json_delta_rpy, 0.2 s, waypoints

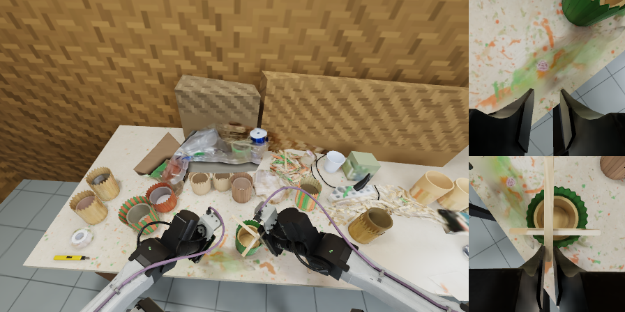R 225 -27 192, 46 61 -64, 80 -59 0, 10. L 212 172 144, 49 -42 -77, -68 -73 -4, 33. Camera -43 65 870, 68 1 -73, 4 -100 2

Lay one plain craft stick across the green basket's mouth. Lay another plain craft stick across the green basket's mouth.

{"right": {"position": {"x": -8.2, "y": -2.9, "z": -6.4}, "rotation": {"roll": -1.9, "pitch": 1.7, "yaw": 0.0}, "grip": 0.00}, "left": {"position": {"x": -16.6, "y": 33.6, "z": -19.9}, "rotation": {"roll": 2.8, "pitch": 3.1, "yaw": -7.0}}}
